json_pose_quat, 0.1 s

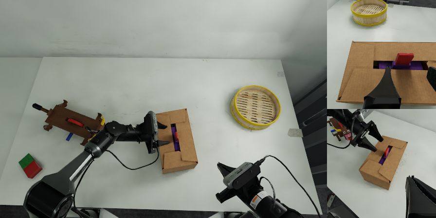R 166 -185 308, 67 46 -58, 57 -82 0, 0. L 309 -10 176, 16 -82 -55, -98 -18 -1, 58. Camera 62 -21 943, 42 2 -91, 2 -100 -2
{"right": {"position": [0.166, -0.185, 0.308], "rotation": [0.136, -0.849, -0.267, -0.436], "gripper": 0.000}, "left": {"position": [0.309, -0.010, 0.176], "rotation": [0.301, 0.677, -0.564, 0.366], "gripper": 0.058}}

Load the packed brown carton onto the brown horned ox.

{"right": {"position": [0.168, -0.186, 0.307], "rotation": [0.132, -0.857, -0.262, -0.425]}, "left": {"position": [0.309, -0.013, 0.180], "rotation": [0.308, 0.672, -0.564, 0.367]}}
